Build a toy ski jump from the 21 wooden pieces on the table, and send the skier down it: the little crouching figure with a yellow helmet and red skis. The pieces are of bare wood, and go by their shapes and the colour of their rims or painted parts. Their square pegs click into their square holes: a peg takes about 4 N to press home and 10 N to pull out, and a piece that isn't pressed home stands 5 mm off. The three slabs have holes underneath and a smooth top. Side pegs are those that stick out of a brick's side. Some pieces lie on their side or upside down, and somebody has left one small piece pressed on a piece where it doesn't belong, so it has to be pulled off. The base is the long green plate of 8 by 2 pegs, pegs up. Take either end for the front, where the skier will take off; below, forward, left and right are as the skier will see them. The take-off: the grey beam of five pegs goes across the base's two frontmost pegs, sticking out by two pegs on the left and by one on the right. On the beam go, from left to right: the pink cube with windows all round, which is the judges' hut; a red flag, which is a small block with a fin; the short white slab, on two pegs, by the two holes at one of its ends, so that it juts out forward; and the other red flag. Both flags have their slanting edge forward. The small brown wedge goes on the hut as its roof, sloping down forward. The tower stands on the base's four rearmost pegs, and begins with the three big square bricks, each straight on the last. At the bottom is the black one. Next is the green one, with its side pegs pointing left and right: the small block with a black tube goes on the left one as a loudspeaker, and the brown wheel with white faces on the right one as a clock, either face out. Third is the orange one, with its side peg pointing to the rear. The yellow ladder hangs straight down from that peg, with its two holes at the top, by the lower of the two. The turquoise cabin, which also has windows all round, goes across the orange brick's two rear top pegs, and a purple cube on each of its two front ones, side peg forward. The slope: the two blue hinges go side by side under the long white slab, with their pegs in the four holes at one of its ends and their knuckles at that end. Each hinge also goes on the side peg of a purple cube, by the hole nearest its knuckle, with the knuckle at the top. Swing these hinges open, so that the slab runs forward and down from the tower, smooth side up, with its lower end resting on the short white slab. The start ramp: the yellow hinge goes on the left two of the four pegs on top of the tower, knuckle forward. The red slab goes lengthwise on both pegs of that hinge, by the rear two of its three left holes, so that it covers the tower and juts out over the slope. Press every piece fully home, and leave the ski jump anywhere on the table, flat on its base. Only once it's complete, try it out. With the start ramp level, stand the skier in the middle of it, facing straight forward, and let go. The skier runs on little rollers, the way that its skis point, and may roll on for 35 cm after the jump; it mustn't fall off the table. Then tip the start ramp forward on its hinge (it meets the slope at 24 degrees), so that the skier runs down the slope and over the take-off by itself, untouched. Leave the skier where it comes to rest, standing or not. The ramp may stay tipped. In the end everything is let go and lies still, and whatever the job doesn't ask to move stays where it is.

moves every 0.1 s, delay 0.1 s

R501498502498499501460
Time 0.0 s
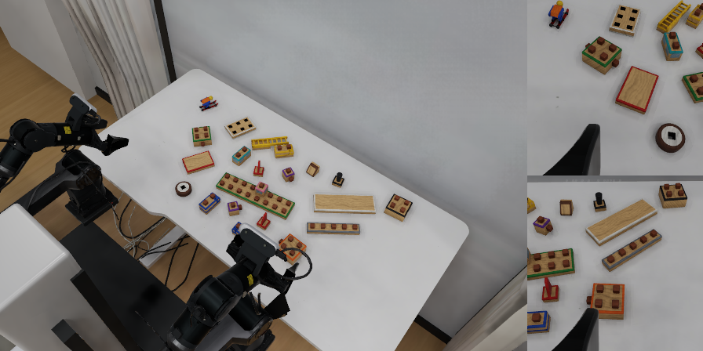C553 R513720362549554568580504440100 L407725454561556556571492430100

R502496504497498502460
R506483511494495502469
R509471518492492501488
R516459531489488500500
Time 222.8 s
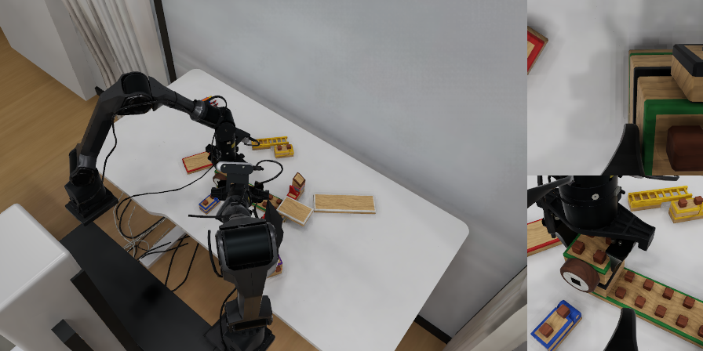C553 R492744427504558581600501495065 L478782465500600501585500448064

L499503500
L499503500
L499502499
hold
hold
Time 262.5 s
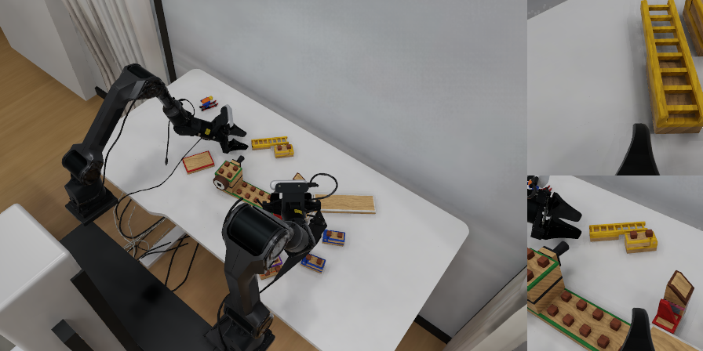C553 R521743421493540591600502506053 L491790506586550512513501401054

R483492498504493499500
R489494500503495499500
R493495501502497499500
R495495500502497499500
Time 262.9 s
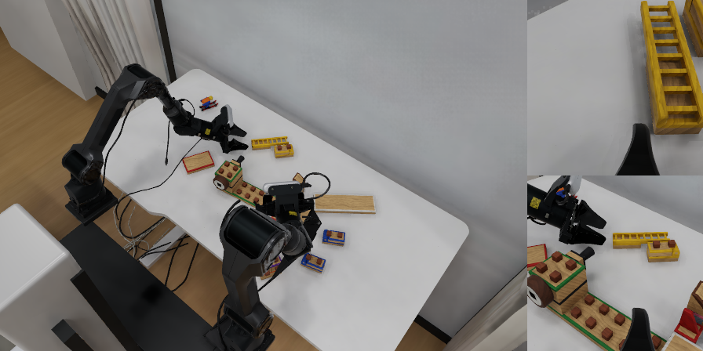C553 R516742420487537592599502513053 L491790506586550512513501401054

R495496500
R495496500
R496497500
R498498500
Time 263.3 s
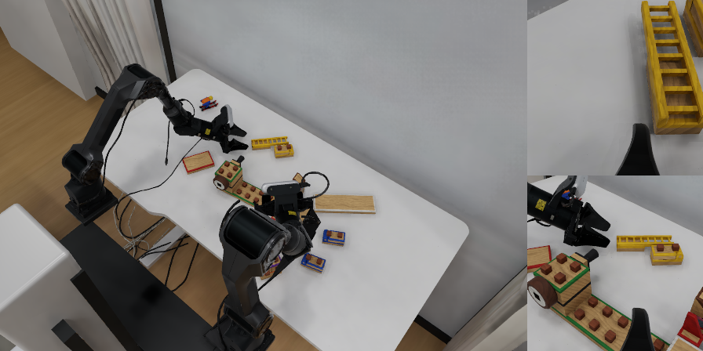C553 R515741420486536592599501515053 L491790506586550512513501401054

hold
hold
hold
L505503501
L510506501
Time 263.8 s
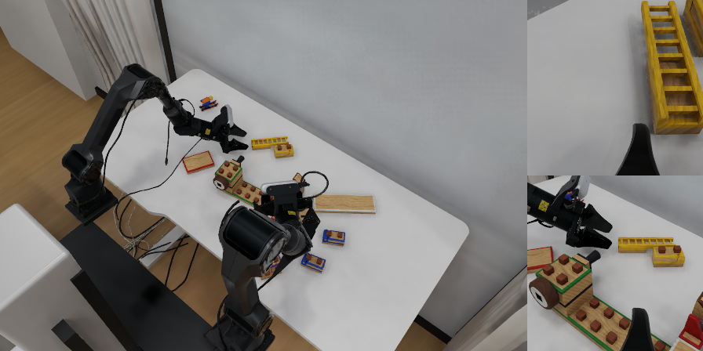C553 R515741420485536592599501515053 L491790506586550512513501401054

L516508503
L520509504
L518509505
L515508505
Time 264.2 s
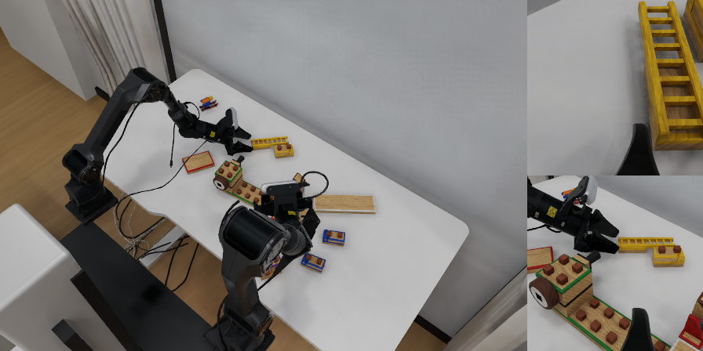C553 R515741420485536592599501515053 L496793506587549511513500401054

L511506505
L507504506
L504502505
L502501504
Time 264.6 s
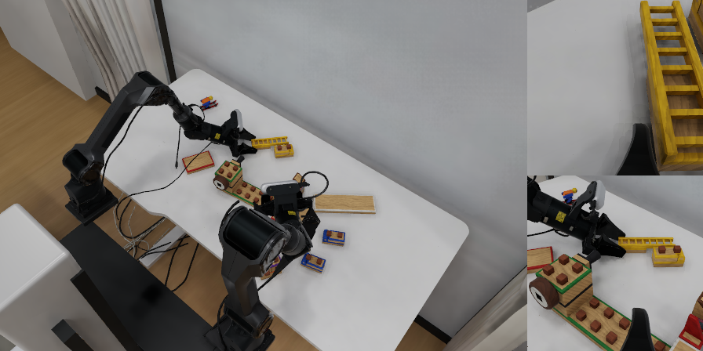C553 R515741420485536592599501515053 L499795506586549511513500401054

L502500504
L502500504
L502500504
L501500503
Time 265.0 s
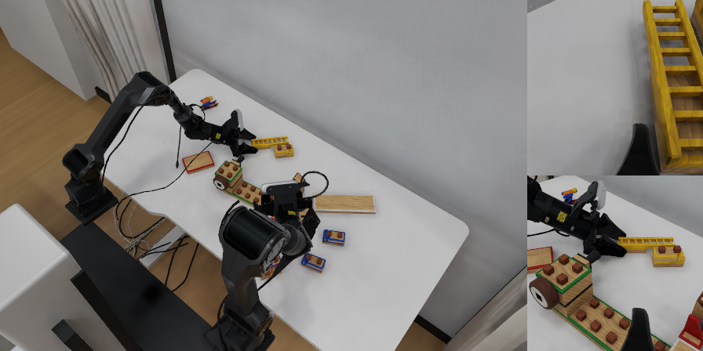C553 R515741420485536592599501515053 L499795507586549512513500401054

hold
hold
L500499500500500500460
L500499500500500500460
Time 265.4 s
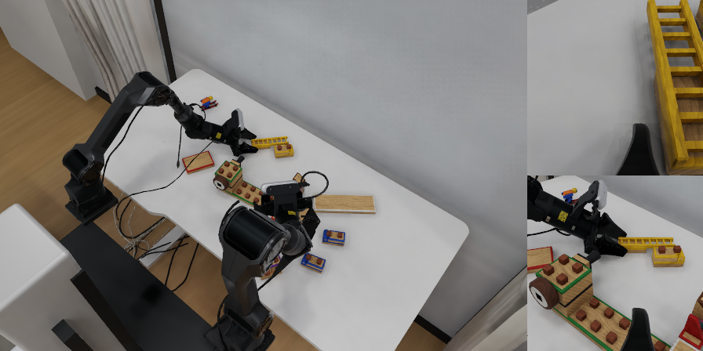C553 R515741420485536592599501515053 L499795507586550512514501401047

L500499500500500500461
L500499500500500500470
L500499500500500500470
L500499500500500500470
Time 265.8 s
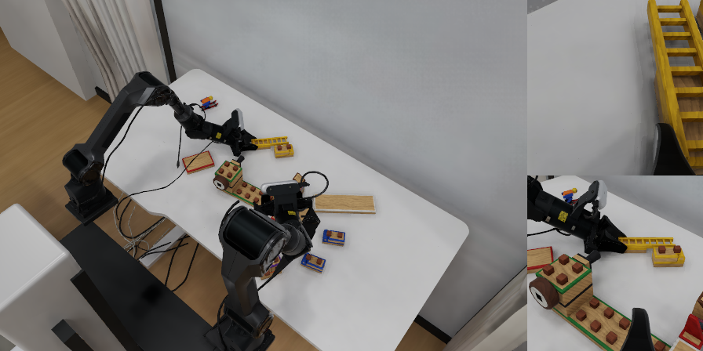C553 R515741420485536592599501515053 L499795507586550512514501401031

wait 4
R506500502499503501490 L500494502
R512501504499506501490 L500488504
R526502508497513502495 L501473505501501501490
R539503511495519503500 L503460506502502501490
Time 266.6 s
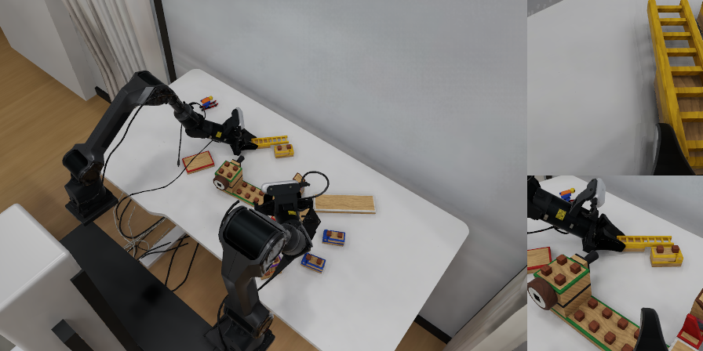C553 R516741421487536592599501513044 L499793508585551512514500401031

R554506512493528506500 L510449493507503505490
R563510511492534510500 L515444478512505510490
R565514506490538515500 L518449456517507514490
R564517502490540519500 L518456441519509516490
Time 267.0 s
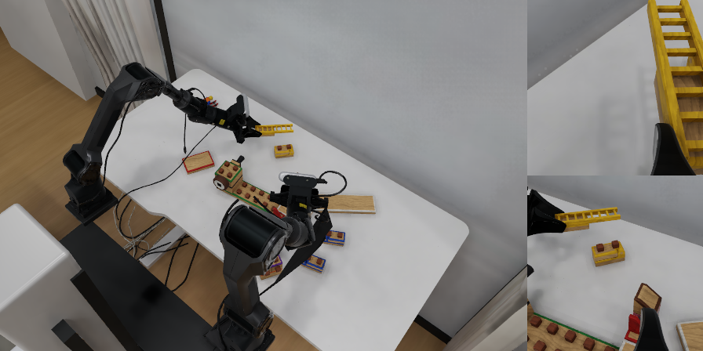C553 R532741425512542590599506484044 L504776506583554514510510401031

R553521497490540524500 L509466433520510517490
R544524494491539527500 L501471431519511518490
R528526492491537531500 L490475430518511518490
R515527492492535534500 L483476431516511518490
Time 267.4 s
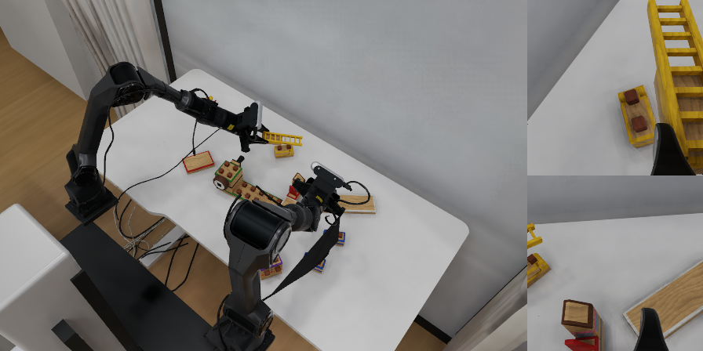C553 R549747424536556575579524444044 L508762483574565517494532405031

R498527496493532538500 L476481435515512517490
R485527499494529540500 L472485440514512517490
R470523505495525542500 L471493452510510515490
R460519509497522544500 L472499461508508513490
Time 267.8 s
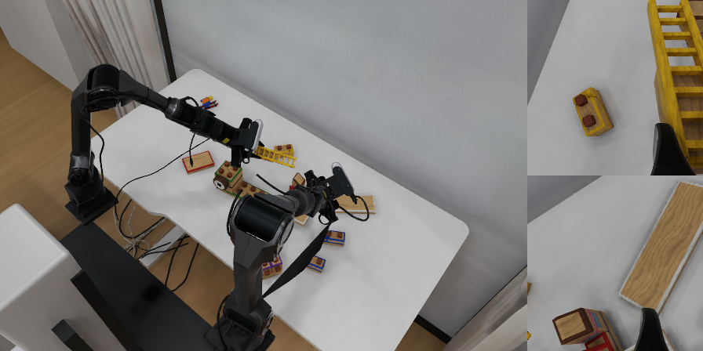C553 R549754424534574558540544420044 L502754461564575519474544414031

R449512516498518545500 L479506476505505509490
R442506522500514545500 L485510487504504505490
R437498526501510544500 L492508496502502502490
R434492529502508543500 L496504499
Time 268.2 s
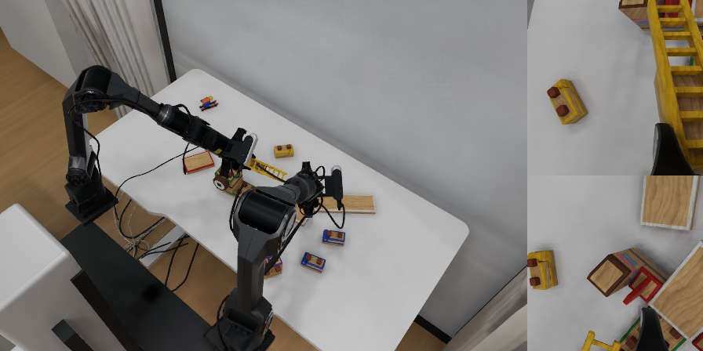C553 R534756429507585553500553415044 L496755453558579520465546418031

R435487531502505540500
R438485531503503537500
R448490528503502530500
R456495526502501524500
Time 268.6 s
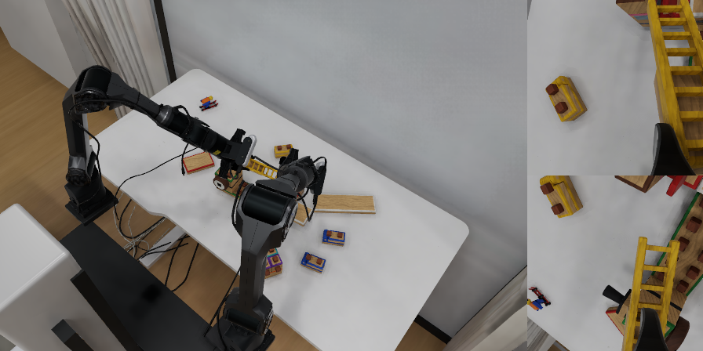C553 R515752439477580556473550418044 L496756453558579520465546419031

R469502520501500515500
R479507515500499509500
R488506508500499505500
R493504505500499503500
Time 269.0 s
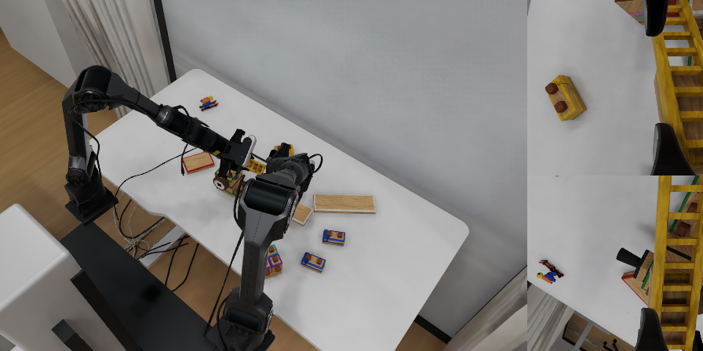C553 R507753445467575558464546419044 L496756453557579520464547419031

R495501503
R496500503
R497500502
R497500502
R497500501
